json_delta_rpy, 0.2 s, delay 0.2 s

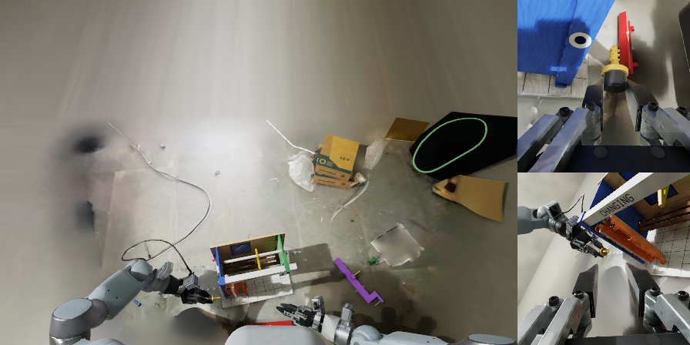R 255 -41 259, 39 87 -31, 47 -48 -74, 29. L 300 222 137, -18 -79 -59, -90 -11 43, 20. Camera 41 14 1564, 50 2 -87, 1 -100 -2

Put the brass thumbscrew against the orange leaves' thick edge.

{"right": {"position": {"x": -9.8, "y": -23.9, "z": 8.6}, "rotation": {"roll": 0.0, "pitch": -0.1, "yaw": 0.0}, "grip": 0.30}, "left": {"position": {"x": 2.8, "y": 1.2, "z": -0.5}, "rotation": {"roll": 0.1, "pitch": 0.1, "yaw": 0.2}, "grip": 0.00}}
